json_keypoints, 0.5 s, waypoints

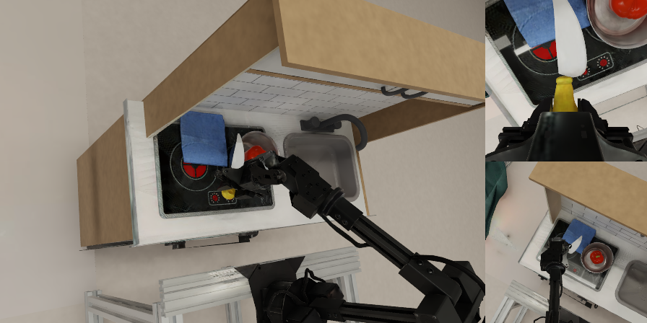R 226 121 118, 1 -1 -100, -41 -91 1, 27. Camera 146 500 700, 18 -57 -80, -11 -82 56
{"arm": {"points": [225.3, 123.0, 238.2, 235.8, 142.8, 118.0, 216.5, 100.2, 118.4]}}

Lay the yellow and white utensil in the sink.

{"arm": {"points": [256.4, -66.7, 206.7, 273.1, -56.6, 86.6, 240.2, -79.1, 86.8]}}
